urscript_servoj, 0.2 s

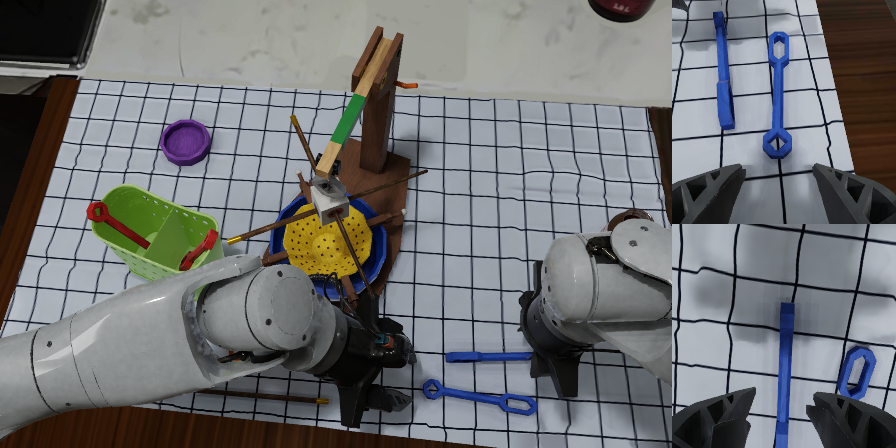R joints -33 -17 13 -127 172 -46 -76, 284 -229 72, 1 -1 -100, -99 -11 -1, 36. L joints 56 -51 -20 -119 -15 46 -39, 236 -86 54, -6 -64 -76, -99 10 0, 40. Camera 88 -12 806, 42 3 -91, 8 -100 0
servoj([-0.5796, -0.2919, 0.2197, -2.2175, 3.0008, -0.8098, -1.3195]) # right
rq_move(140) # right
servoj([0.9716, -0.8856, -0.3554, -2.0721, -0.2654, 0.8058, -0.6795]) # left
rq_move(125) # left

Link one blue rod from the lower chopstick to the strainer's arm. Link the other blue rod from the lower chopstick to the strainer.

servoj([-0.6165, -0.3081, 0.2014, -2.1916, 2.9979, -0.8028, -1.2651]) # right
rq_move(143) # right
servoj([0.9786, -0.9301, -0.3281, -2.0206, -0.2481, 0.7881, -0.6576]) # left
rq_move(123) # left
